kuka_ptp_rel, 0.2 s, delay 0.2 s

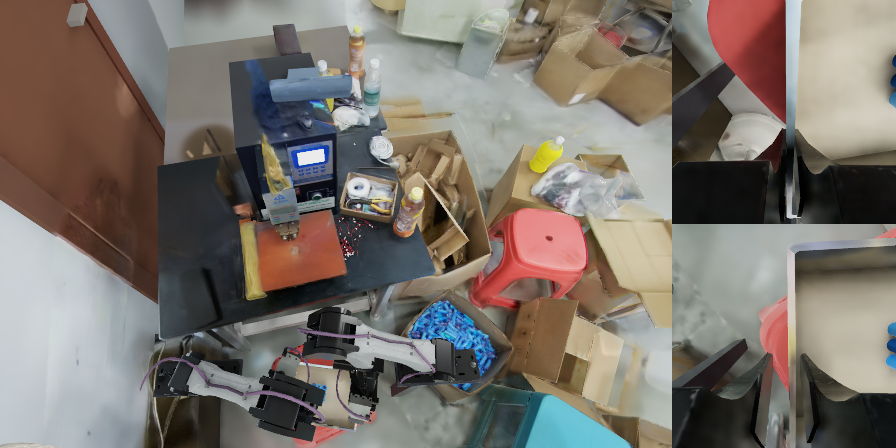R joints 80 155 29 41 -41 -85, -53 -115 -224, -63 16 -76, 24 97 1, 24. L joints -108 154 29 36 -20 -84, -26 129 -242, 33 -13 -94, -40 -92 -1, 5. Camera -116 -46 951, 50 -1 -87, -4 -100 -1

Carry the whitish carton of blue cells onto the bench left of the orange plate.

R: PTP_REL {A1 -1.09, A2 0.43, A3 0.49, A4 -1.03, A5 -1.12, A6 -1.41}
R: GRIP(33.2)
L: PTP_REL {A1 -0.05, A2 0.04, A3 -0.02, A4 0.04, A5 0.02, A6 -0.07}
L: GRIP(0.0)
